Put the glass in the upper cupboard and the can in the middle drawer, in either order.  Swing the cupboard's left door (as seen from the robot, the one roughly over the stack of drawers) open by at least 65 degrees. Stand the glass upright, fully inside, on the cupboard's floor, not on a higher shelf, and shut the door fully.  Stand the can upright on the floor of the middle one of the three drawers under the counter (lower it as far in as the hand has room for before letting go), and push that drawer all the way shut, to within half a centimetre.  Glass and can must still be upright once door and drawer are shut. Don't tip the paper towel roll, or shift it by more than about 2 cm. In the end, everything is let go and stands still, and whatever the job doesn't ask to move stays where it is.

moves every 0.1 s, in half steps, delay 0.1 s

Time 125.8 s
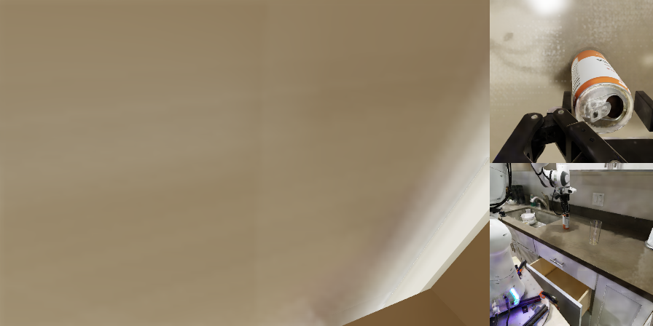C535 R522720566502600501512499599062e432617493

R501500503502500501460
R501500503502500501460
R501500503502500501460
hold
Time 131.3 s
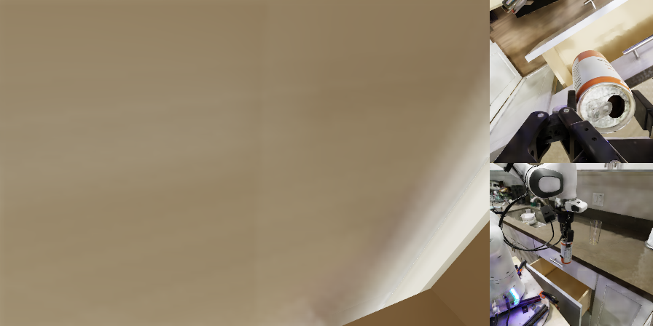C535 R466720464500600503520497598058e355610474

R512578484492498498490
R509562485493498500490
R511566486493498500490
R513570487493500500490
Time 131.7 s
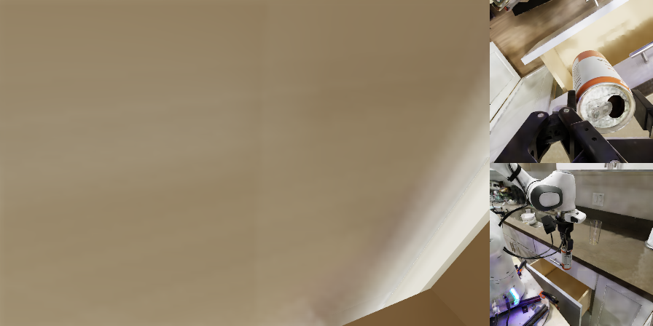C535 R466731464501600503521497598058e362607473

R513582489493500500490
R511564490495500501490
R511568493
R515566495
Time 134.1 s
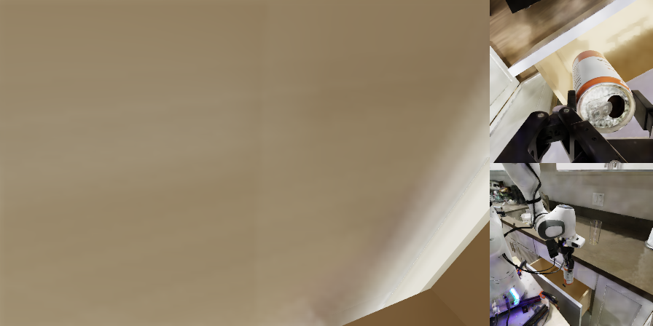C535 R468761464501600500521500598058e402603471

hold
hold
hold
hold
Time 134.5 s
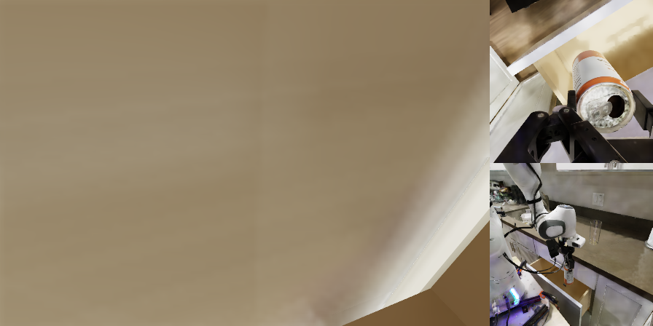C535 R469761464501600500521500598058e403603471

hold
R498528499498502499490
R500558500
R500560500
R498580499
R501590498500502500490
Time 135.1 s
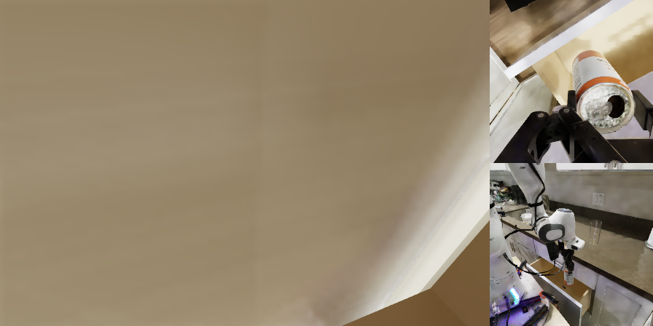C535 R468766464502600500522500598058e410605471

R507588497
R506598494501502498490
R506604490
R505598489499502497490
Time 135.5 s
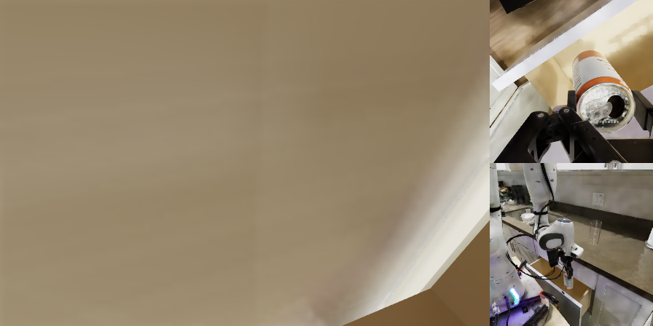C535 R468778466502600500524500597058e427612471

R503602490
R504604493
R504596493
R504600493
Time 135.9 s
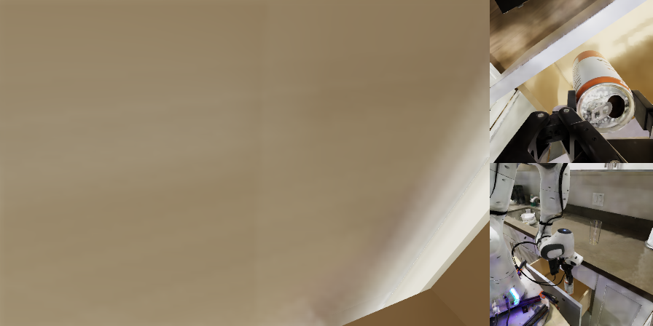C535 R469791465503600499525500597058e444623469

R504602493499496497490
R504578493
R503580495500488500490
R503580495500482500490
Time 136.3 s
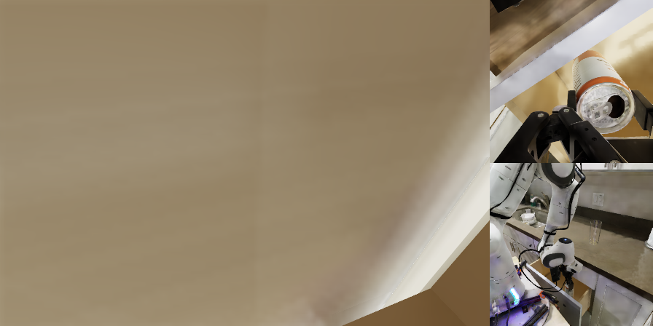C535 R469804465503600499525500597058e456637468

R505586496500478500490
R505594496500476500490
R502594497500474500490
R500592496500474500490
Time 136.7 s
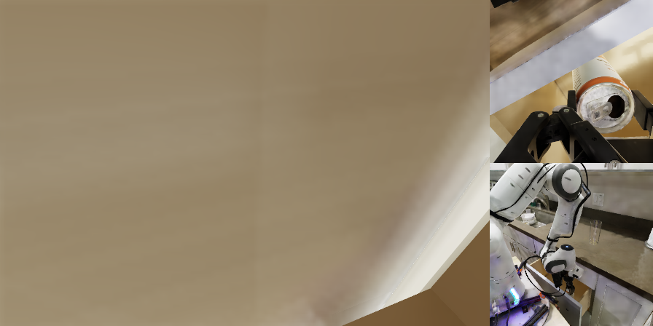C535 R470815466501600500517500598058e463649467

R498582492500478500490e531588488
R496572488500480500490e525576489
R496548488500486500490
R494538487500486500490
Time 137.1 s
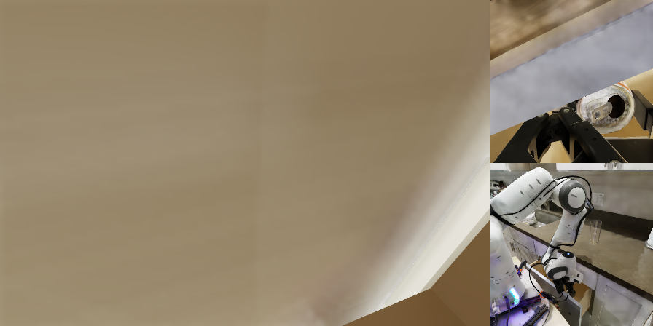C535 R471827466500600500509500600058e468660466

R494532487498488499490
R491528488498488499490
R491522488498490499490
R490520489498490499490
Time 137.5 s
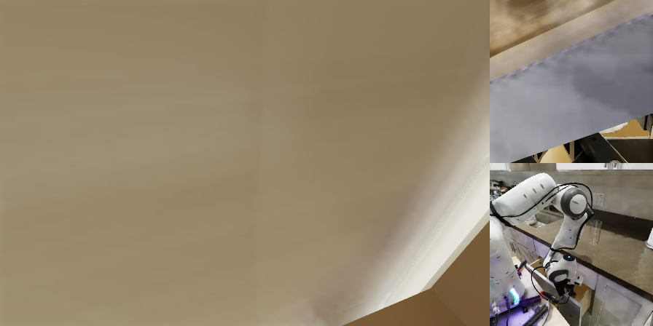C535 R471832466499600500507500600058e469665466

R490518489498490499490
R490518489500488500490
R490518489500488500490
R489520487500488500490
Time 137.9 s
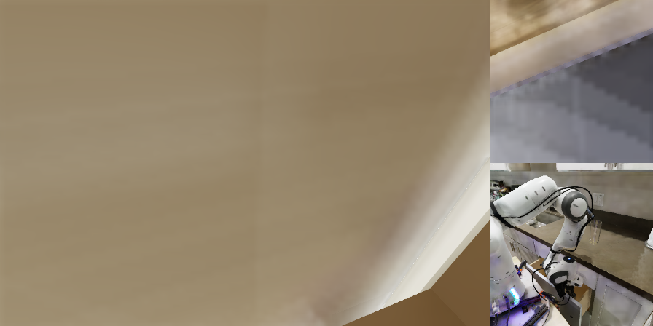C535 R471835466499600501505499600058e470668466

R489516487498490499490
R488510488498492499490
R488504488498492499490
R490500489498492499490
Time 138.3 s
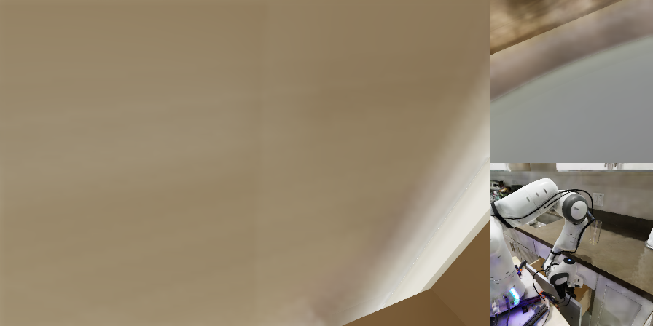C535 R471837466499600501504499600058e470671466

R490498489498492499490
R490498489498494499490
R489498491
R489498495
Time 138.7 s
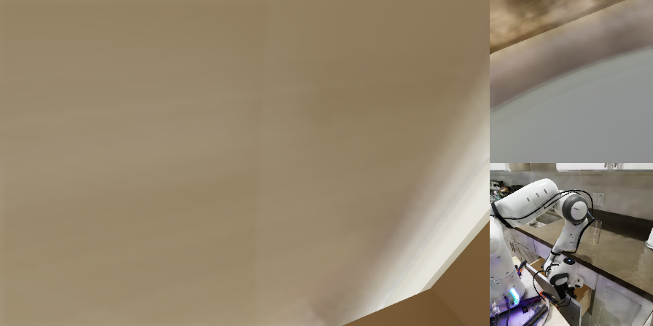C535 R471837465499600500502500600058e470671466

R489496498
R493496500
R497496501
hold
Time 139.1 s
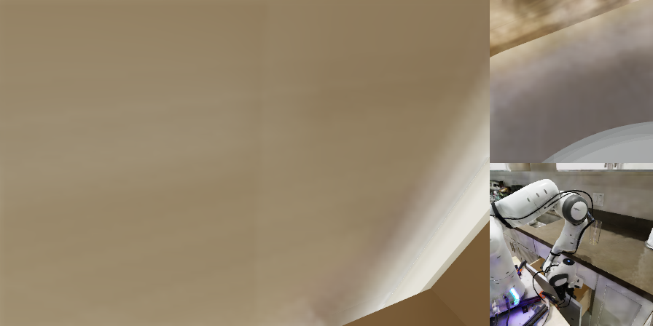C535 R469837464499600500501500600058e470672466

hold
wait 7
R500498500500500500517
R500498500500500500517
R498498499502500501517
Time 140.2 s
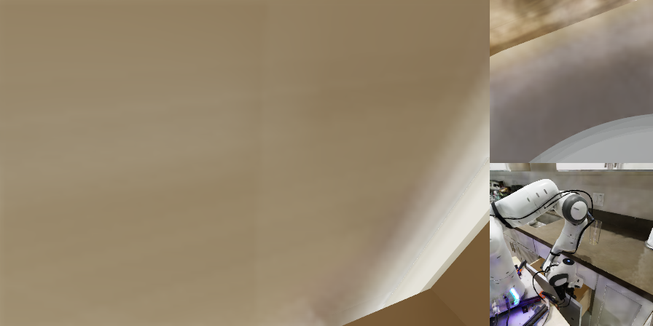C535 R470837464499600500501500600060e470671466

R497500501502500501511
R496502500
R496504500
R496506500
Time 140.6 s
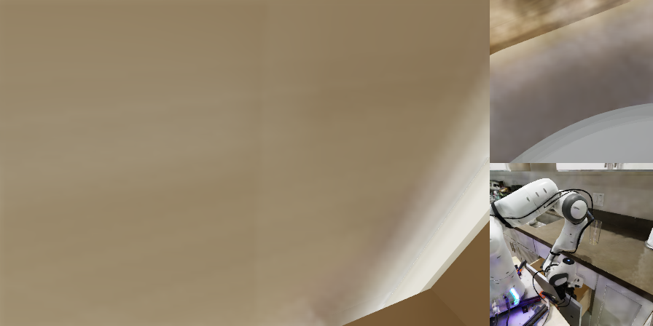C535 R470836465500600500500500600074e470671466

R498506499
R498506499
R498506499
R499506502
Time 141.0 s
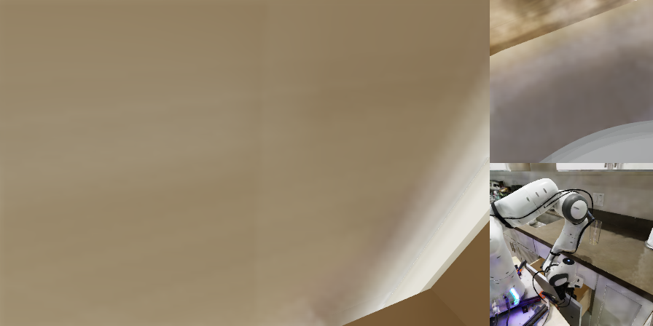C535 R470836464500600500501500600074e470671466

R499506502
R502482504500502500500
R504460505499506497500
R504436505499510497500
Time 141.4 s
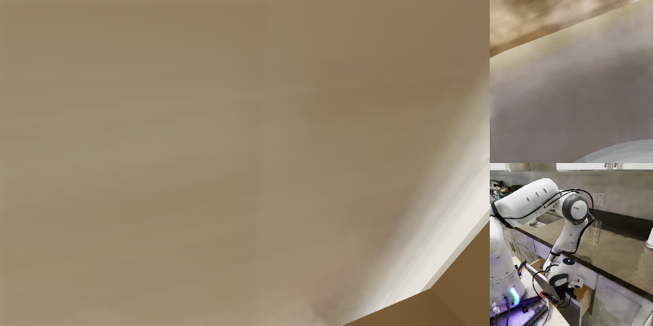C535 R469836464499600500501500600074e470670465

R504416505500514496500
R504400505499518495500
R501390505499520495500
R496378502498526496500
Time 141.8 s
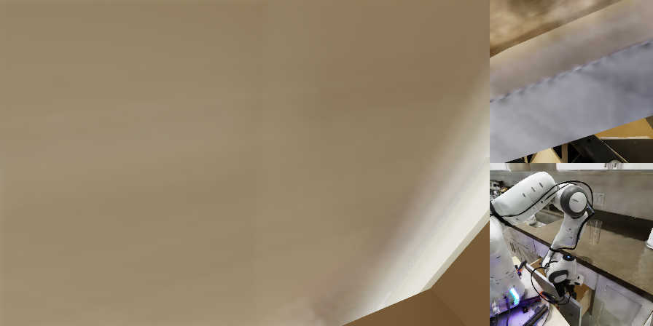C535 R470828464501600500505500600074e468662465

R492370502498530496500
R486364501499534497500
R483362501500534500500
R478372498500530500500
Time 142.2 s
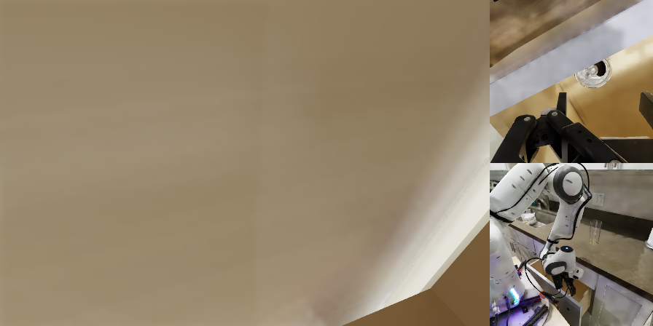C535 R470813464503600500518500598074e462647466

R478382498501524503500
R481414500501516503500
R487444502499512502500
R493466503500508500500
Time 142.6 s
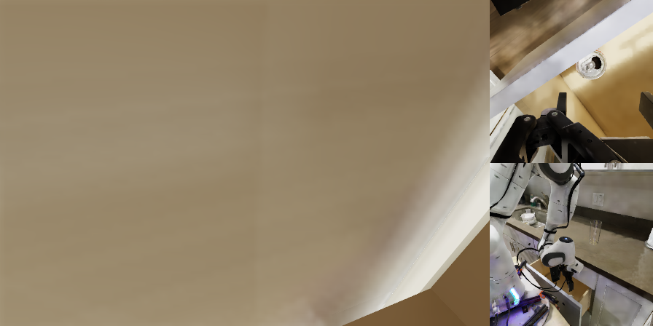C535 R468799463502600500527500596074e453632466

R495482504498508499500
R499488506500506500500
R501490505498506499500
R504490505
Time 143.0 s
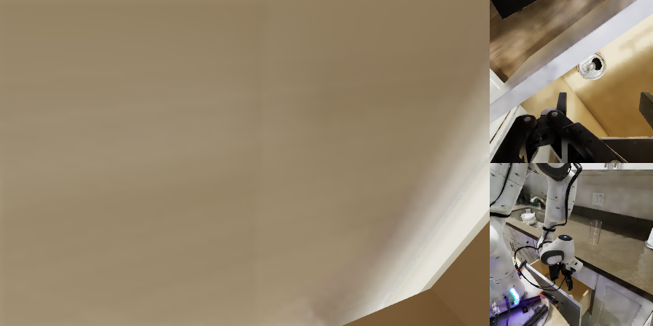C535 R467797463501600500528500596074e450629466

R503492502
R502494501
hold
hold
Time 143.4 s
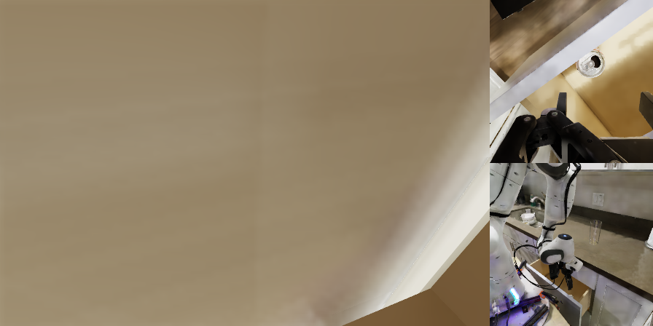C535 R467796463502600499530500595074e450628466

hold
hold
hold
hold
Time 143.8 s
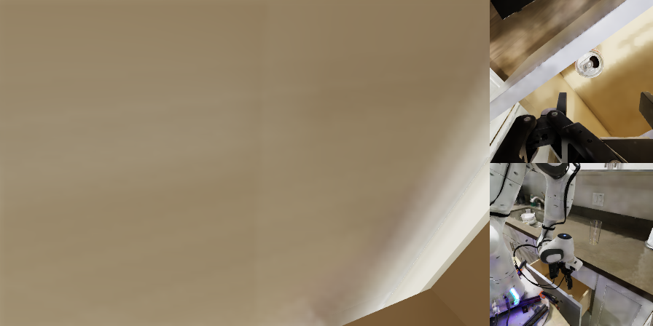C535 R467796464502600499530500595074e449628467

R500502496
R500502496
hold
hold
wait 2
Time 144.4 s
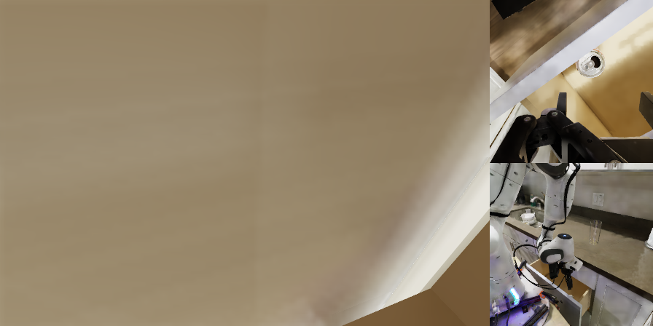C535 R467796464502600499530500595074e449628467

hold
R480486498502504504460
R459472494505510508460
R435468491505512515460
R421466492506514518460
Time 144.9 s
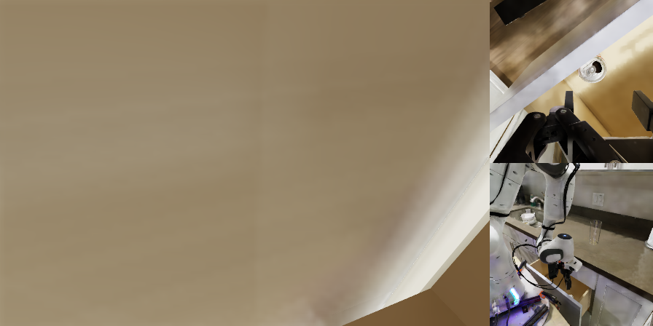C535 R464795463499600499532501595057e448627467

R414478495506512520460
R413492497505510522460
R425514501505508522467
R437532504507506523477
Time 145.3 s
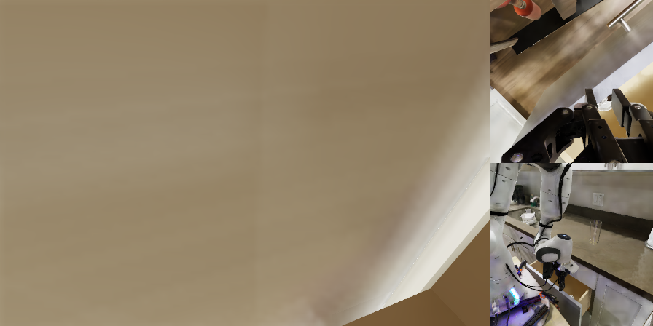C535 R451793463487599502536503593018e444623465

R456548504506506520486
R469562505507504519500
R491568506508504514500
R506572509510502511500
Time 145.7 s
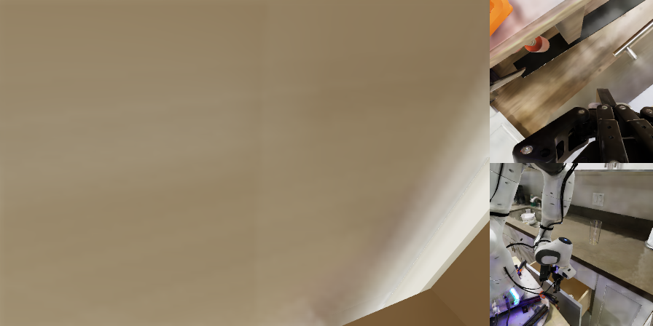C535 R443797463477597504538505593000e447626464

R535556516513500498500
R558540524516496489500
R574526528520494479500
R582516526521492473500
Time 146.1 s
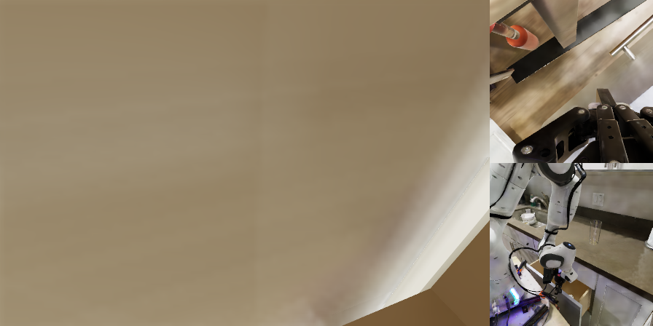C535 R446804465475596508538502593000e452633459

R595514529522492467500
R607512532522492464500
R610510534521494461500
R609510533521494461500
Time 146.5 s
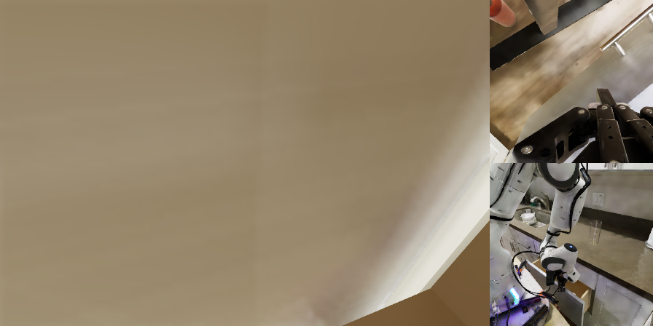C535 R454804468485597516534490593000e451635449

R605508531520496463500
R599508530520496463500
R597506529520496463500
R596506527520496463500
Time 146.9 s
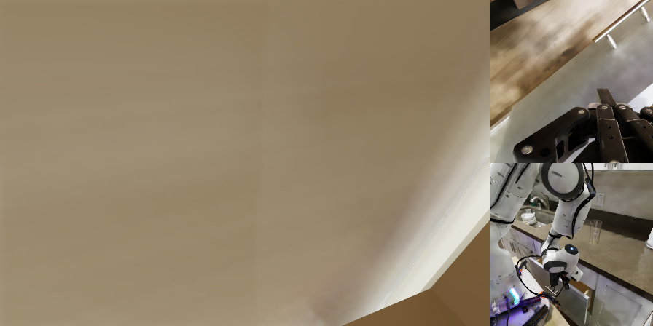C535 R464805471497597524530478593000e449639440

R597504529521496461500
R597502529521498461500
R582502524517500468500
R580500523517500468500
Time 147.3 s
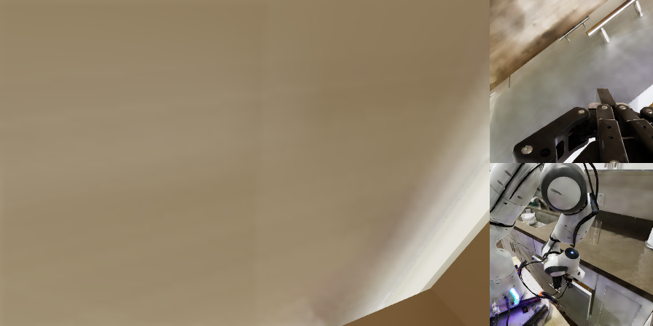C535 R472805474508595531524468591000e447645430

R575500522516500470500
R574498521515500472500
R566498519514500473500
R563496519513500475500
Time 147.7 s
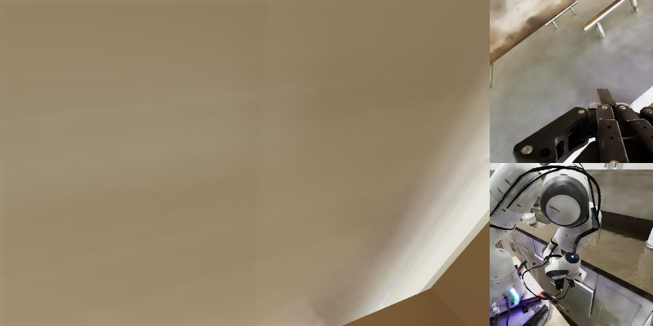C535 R477806476515592536520461590000e445650423

R561496518512502477500
R560494517512502477500
R560492517512502477500
R560492517512502477500
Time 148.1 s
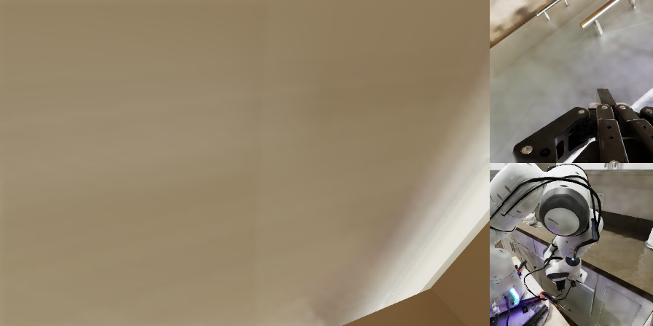C535 R480806477519590539518457589000e444654420

R554492514511502478500
R550492514509502482500
R544490513506502483500
R542490511505502484500
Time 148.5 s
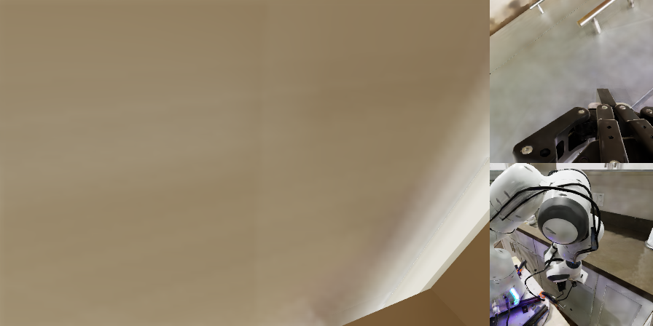C535 R482807477522588542516455588000e443656417

R540488510505502484500e487526478
R540488510505504484500e487524478
R540488510507504485500
R540488510506506487500
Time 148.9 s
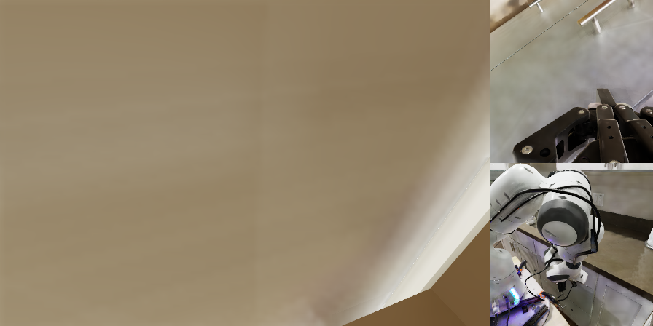C535 R482807477523588542514454588000e442657416

R522472495497504493500
R502456478490502501500
R483436459481502507500
R460418443475498515500
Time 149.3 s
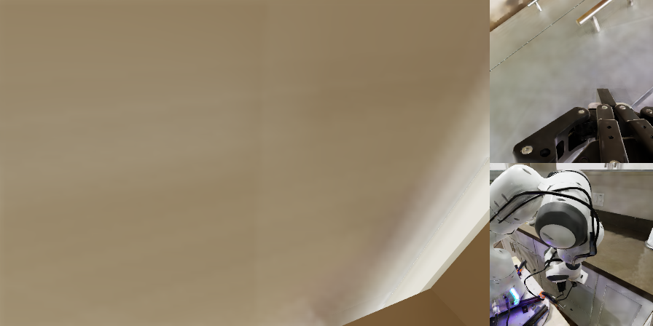C535 R482806476524588542516454587000e441655416

R441406436469496521500
R428396433466496526500
R427386432463496527500
R428378430460496527500
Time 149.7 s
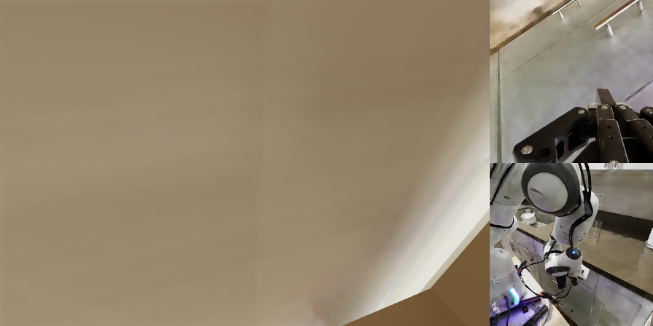C535 R477796469516594532517466592000e437638426

R436362428454494526500
R446346427451492524500
R464330436448490520500
R473368451459492513500
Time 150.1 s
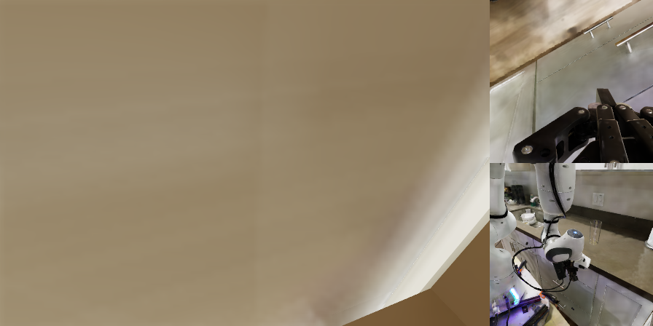C535 R471780460502599515515484598000e426616448

R477366449457490509500
R486366454460488504500
R502352459461484499500
R522340476463482492500
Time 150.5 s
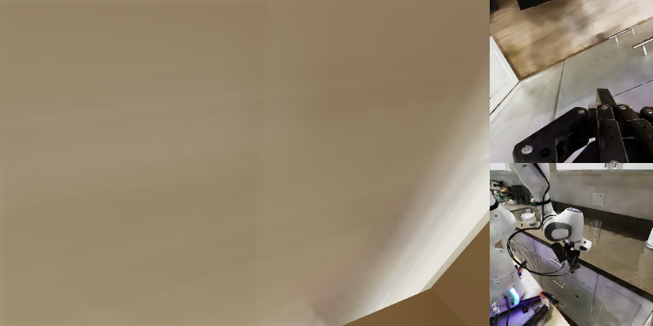C535 R471761456497600498510502600000e407605474

R533332492467482485500
R544334508476482478500
R549336516481482474500
R555344524488482469500
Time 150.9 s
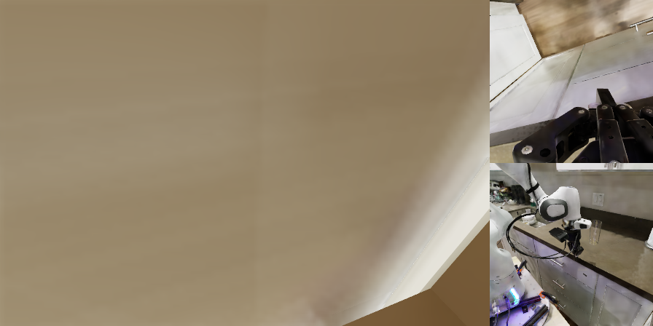C535 R477739456504599484501516599000e385605494

R559350534494482468500
R561356539499482467500
R560358543504482467500
R560358543505482468500
